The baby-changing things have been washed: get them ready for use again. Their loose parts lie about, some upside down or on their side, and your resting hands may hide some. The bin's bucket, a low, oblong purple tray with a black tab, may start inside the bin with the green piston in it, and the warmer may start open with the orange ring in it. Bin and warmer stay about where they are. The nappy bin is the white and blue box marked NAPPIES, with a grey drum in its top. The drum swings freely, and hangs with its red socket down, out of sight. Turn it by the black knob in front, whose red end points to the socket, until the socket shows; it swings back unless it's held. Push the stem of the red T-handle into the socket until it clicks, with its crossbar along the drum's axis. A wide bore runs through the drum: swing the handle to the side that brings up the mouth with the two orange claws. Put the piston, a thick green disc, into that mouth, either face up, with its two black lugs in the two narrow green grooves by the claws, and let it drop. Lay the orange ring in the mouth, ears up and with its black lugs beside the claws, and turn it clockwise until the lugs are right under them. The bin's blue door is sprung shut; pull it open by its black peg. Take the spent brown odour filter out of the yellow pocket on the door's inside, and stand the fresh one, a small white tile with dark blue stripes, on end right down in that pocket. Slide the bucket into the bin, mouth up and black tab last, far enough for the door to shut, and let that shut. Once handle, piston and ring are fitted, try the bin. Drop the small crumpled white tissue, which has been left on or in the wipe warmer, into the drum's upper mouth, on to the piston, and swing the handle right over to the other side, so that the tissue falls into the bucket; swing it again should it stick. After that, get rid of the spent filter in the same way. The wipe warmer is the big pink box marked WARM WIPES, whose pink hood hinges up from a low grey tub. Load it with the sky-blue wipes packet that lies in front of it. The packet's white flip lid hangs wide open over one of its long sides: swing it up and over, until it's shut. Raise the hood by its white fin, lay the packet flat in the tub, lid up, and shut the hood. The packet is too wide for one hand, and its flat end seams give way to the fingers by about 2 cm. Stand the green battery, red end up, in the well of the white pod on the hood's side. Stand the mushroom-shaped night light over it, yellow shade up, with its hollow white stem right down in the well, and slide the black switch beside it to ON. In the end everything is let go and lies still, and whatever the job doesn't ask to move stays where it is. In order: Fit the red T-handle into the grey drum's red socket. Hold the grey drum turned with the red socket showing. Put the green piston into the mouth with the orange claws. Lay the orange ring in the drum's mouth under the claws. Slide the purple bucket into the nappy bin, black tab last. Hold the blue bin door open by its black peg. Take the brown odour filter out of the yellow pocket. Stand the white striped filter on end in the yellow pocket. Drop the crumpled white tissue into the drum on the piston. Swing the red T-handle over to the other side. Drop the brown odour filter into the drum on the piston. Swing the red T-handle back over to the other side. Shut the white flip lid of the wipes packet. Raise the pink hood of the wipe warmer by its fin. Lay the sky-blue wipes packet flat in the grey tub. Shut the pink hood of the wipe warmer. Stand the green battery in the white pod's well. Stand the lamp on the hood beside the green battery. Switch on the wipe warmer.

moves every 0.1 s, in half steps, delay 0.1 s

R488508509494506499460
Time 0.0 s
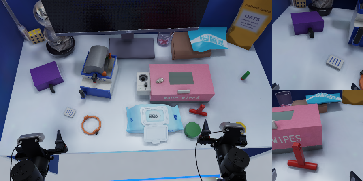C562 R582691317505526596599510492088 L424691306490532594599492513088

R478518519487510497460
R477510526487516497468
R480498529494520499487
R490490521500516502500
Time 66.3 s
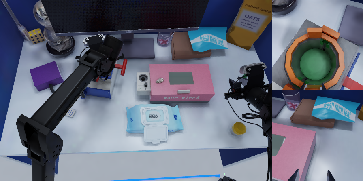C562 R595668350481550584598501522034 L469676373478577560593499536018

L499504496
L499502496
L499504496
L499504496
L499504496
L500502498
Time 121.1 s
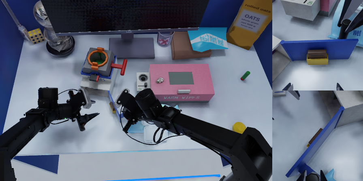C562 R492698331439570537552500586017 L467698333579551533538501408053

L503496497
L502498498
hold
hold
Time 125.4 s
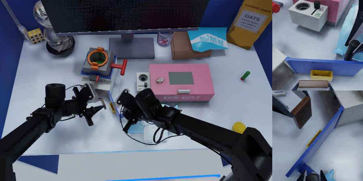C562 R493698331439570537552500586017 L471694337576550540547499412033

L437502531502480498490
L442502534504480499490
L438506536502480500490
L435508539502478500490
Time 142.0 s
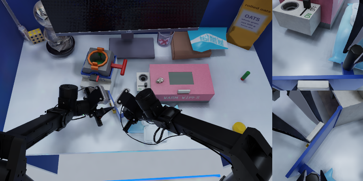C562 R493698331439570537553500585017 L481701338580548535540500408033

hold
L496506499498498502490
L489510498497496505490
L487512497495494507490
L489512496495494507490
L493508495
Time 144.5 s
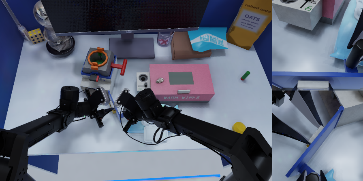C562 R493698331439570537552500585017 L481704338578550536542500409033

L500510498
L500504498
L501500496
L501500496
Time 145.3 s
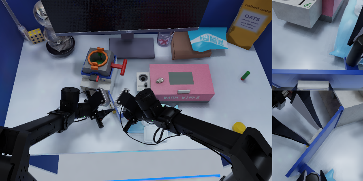C562 R493698331439570537552500585017 L481706338579550536542500409034

L500500498500502500512
hold
hold
hold
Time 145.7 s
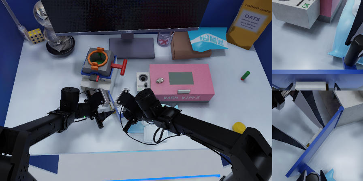C562 R493698331439570537552500585017 L482706338579550535541500409048

hold
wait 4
L480480492
L462458484
L465458483
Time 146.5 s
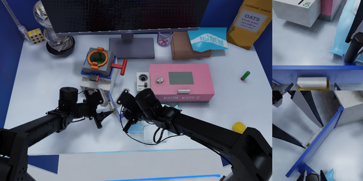C562 R493698331439570537552500585017 L479704337579550536541500409048

L464466475498492500508
L450468470496484501508
L461476480498486500505
R474500485500502500490 L458486479496478501500
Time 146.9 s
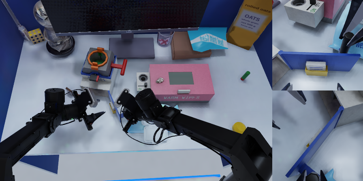C562 R493698331439570537552500585017 L471696334577550540546501411055

R446500471500504500490 L446488471493468504500
R456498477 L455488481495472503500
R456498487498508500490 L453490482495470503500
R442498486498508500490 L442490472495464503500
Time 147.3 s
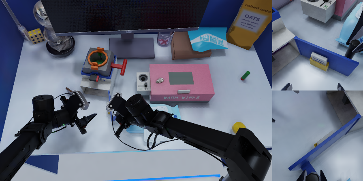C562 R485698326440570538553500585017 L463693329569551551559500419055

R453498490500508500490 L455490481497472503500
R453498500500508502490 L454492480494470501500
R439498503500508502490 L442490472492464502500
R454498504500508502490 L454492480494472501500
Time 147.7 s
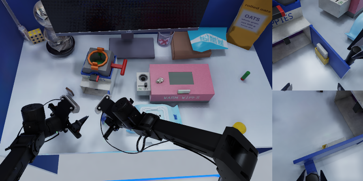C562 R475698325442571540556500583017 L454690325558553562573499432055

R454498512500508502490 L454494480495470503500
R441498519498508500490 L442492472493464504500
R454498516500506502490 L454492480495472503500
R458498524500508502490 L452496476494470501500
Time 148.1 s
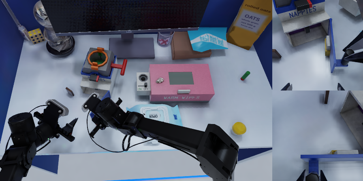C562 R465698327443571542560500580017 L445686321545554571585500447055

R446496535500508502490 L440492470494464501500
R460496530500506502490 L454492480494472501500
R465496537500506502490 L454494478492472502500
R458496550500508502490 L440486472495464503500
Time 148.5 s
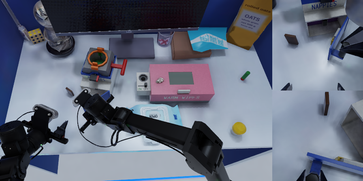C562 R457698331445571544563500578017 L436684316532557576593499462055

R470496542500508502490 L452486480497470503500
R479496542500508502490 L477496491496486501500
R480496546500508502490 L493502497
R483496541500506502490 L496500501
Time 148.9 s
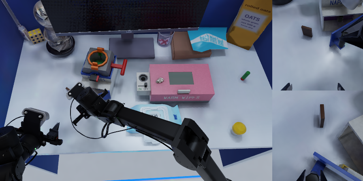C562 R451699339447571546565500576017 L430683313521558578597500475055

R488496538 L497498503
R492496537500506502490 L497498503
R493496534 L496498501
R496496526
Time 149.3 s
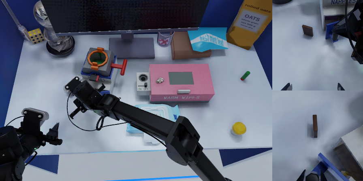C562 R449699344448571547567500574017 L430683313520559578597500475055

R497496523
R499496523
R499496525501504504490
R497496525
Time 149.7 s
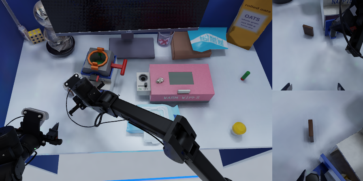C562 R448699347449571547568500574017 L430683313520559578597500476055

R497496525
R497496523
R500496516
R501496512
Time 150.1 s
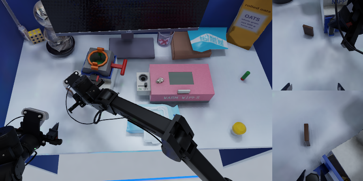C562 R447699350449571548568500573017 L430683313520559578597500476055

R500496510500502502519
R500496510500502502519
R499492513503502503515
R487466513507502511500
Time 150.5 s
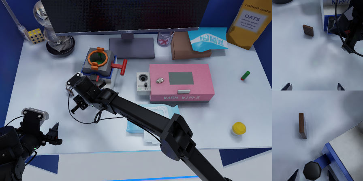C562 R450703350453575546569499573034 L430683313520559578597500476055

R484464510507502513500
R489472507506500509500
R493482504
R498492500
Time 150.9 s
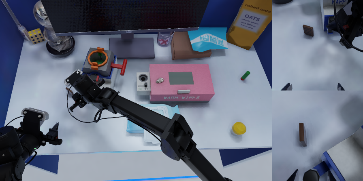C562 R448700351449571548569501572035 L430683313520559578597500476055

hold
hold
hold
hold
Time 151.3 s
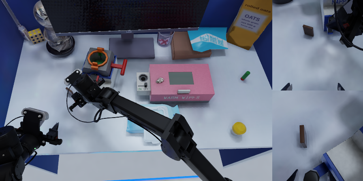C562 R448699351449571549569501572035 L430683313520559578597500476055

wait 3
R511476487
R524454472
R525448474
R541462481502504500500
R565486487502508498500
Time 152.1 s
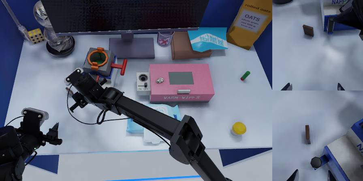C562 R452691347448570549569501573035 L430683313520559578597500476055

R564490494502510500500
R564484502505512505500 L527500512500504500500
R569490499505512505500 L555500525498508502500
R576496499505514503500 L567498532497510503500
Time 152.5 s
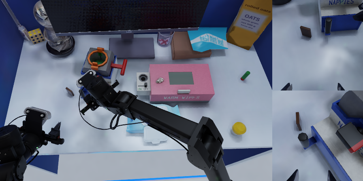C562 R464688344450569552572499569035 L433683314522559578596500473055

R552494503503510503500 L540498522
R552494503503510503500 L540498522498502500500
R563498498505510503500 L553498527496506501500
R578498499505512503500 L565496533496508501500
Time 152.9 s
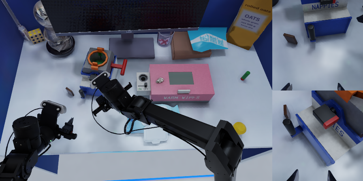C562 R476687343452567556576499565035 L444683319525562575594501467055

R552496503505510503500 L542496521
R552496503505510503500 L542498521498504502500
R563498498503510503500 L551498527497508503500
R578498499502512502500 L564498531497510503500
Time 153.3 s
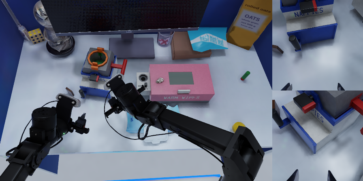C562 R487686341454565561579499561035 L454683324529564571592501462055

R554496502504510501500 L542496521
R551500499504508501500 L544498521498504500500
R565502496504510501500 L553498527497506503500
R577498497504512501500 L566500530497510503500
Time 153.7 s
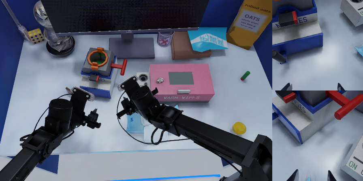C562 R499685340457563565583499556035 L465682328532566568590501457055

R554498502502510502500 L542498521498506502500
R551500501502508502500 L542498521498506500500
R565502496502508502500 L553498525497508503500
R577498495504510501500 L568500528495510503500
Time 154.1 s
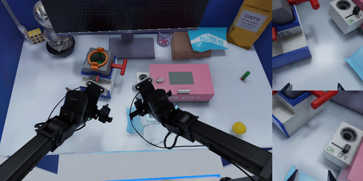C562 R511684339460560569586499551035 L475682333535567565587501451055

R551498497502508502500 L543502517497506503500
R549502497502506502500 L540502516497506503500
R562504494502508502500 L550502522495508503500
R577500495502510502500 L565500526495510503500
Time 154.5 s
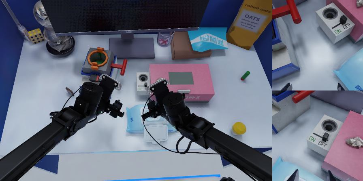C562 R523682338463558573589499546035 L486681338538569562584502446055

R551500497502506500500 L542504515495506503500
R551504497502506500500 L542504515495508503500
R562506492500506500500 L552502521495508503500
R576502493502510502500 L565502524495512503500
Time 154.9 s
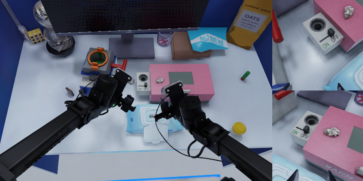C562 R535681337466555576591499541035 L496681343540571558581501442055

R550504495 L546504512495510503500
R550508493498506500500 L542504513495508503500
R562506492500506500500 L553502519495510505500
R578506491500510500500 L566502522493512506500
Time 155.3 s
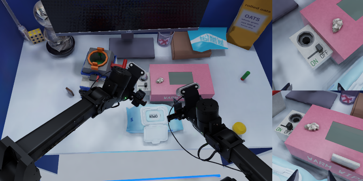C562 R546679336469552580593500536035 L507681348543572554578501438055

R552508492 L544504513495510503500
R547508491498504500500 L540504512495510503500
R559508491498506500500 L551502519495512503500
R572506490500508500500 L562502521493512506500
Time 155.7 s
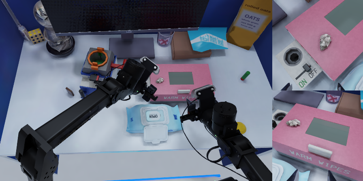C562 R558678335474549583595500530035 L517680353545574550574501433055

R550508493 L545506508493510506500
R538510494496502501500 L516506498495506503500
R536508494496502501500 L499504494
R536508494498502500500 L497502497
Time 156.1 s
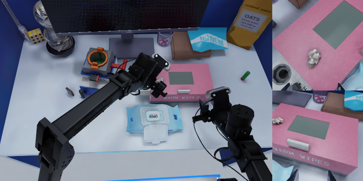C562 R569677334478547585597500526035 L525681355546576546571500429055

R527510494498502500500 L497502497
R521510495 L497500497
R518508496 L497500497
R514510497497500503500 L497500497
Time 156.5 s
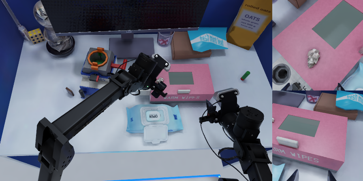C562 R575677333480546586597499523035 L525681355546576546571500429055

R512508497
R514508499
R514508499496502501500
R508508500
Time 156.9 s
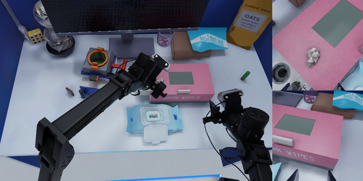C562 R578677332480546587597500522035 L525681354546576545570500429055

R504508499
R502508500
R500508500
R500508500
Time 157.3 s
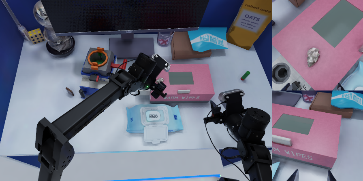C562 R578677332481546587598500522035 L525681354546576545570500429055

R500508500
R500506500
hold
hold
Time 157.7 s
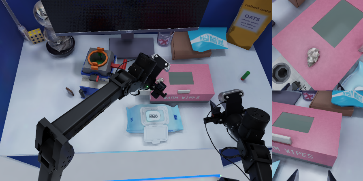C562 R578678332481547586598500522035 L525681354546576545570500429055

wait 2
L508518519500516500500
L516532533500528500500
L511536532500524502500
L515538519500516502500
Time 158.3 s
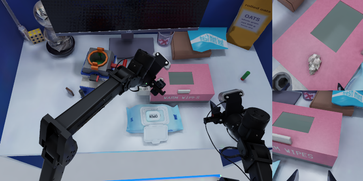C562 R578678332480548586598501522035 L525684358551576541564499423055

L522526514500512500500
L524526515500510500500
L517526513500506500500
L512522510500506500500
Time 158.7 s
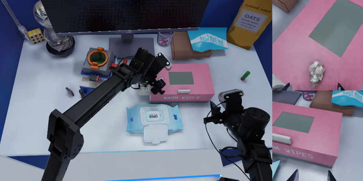C562 R578678332480548586598501522035 L528689361553576538558500419055

L510514508
L512510508
L514512507
L514516507
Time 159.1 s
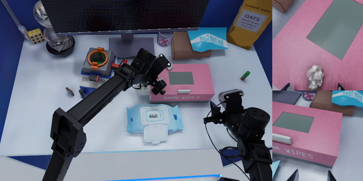C562 R578678332480548586598501522035 L530691362553576536556500417055

L514518507
L512512508
L509508504
L507504503
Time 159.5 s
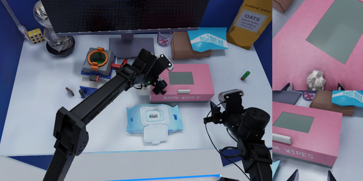C562 R578678332480548586598501522035 L531693363553576536556500417055

L506504501
L506504501
L506504501500500500460
L504504501500500500460
L502502502500500500466
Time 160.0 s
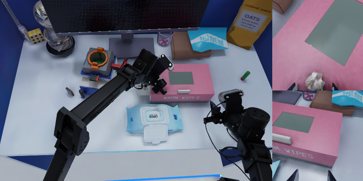C562 R578678332480548586598501522035 L531693363554576536556500417033

L500502502500500500485
L500502502500500500488
L498500500500500500489
L500500500500500500489
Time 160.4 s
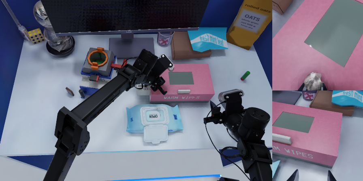C562 R578678332480548586598501522035 L532693363554576536556500417020

hold
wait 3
L494472501
L488444503500496500490
L464438506500492500490
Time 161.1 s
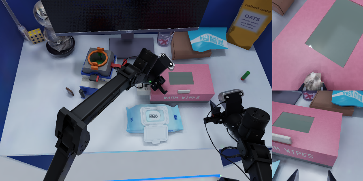C562 R578678332480548586598501522035 L532690364554576537556500417020

L441450511498486502490
L422464518498480502490
L420472518498480502490
L426478517500482500490
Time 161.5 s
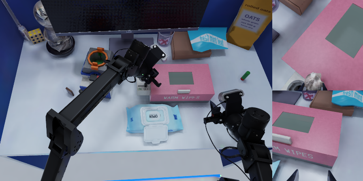C562 R578678332480548586598501522035 L521682366550576541563500422020

L426478517500482500490
L426476519502480500490
L425476521502480500490
L425476521502480500490
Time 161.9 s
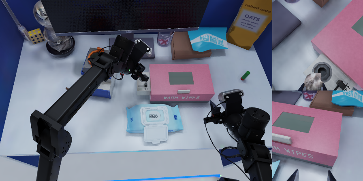C562 R578678332480548586598501522035 L508679370545577546571500430020

L422476520502480500490
L424478517502480500490
L424478517502480500490
L424478519500480500490
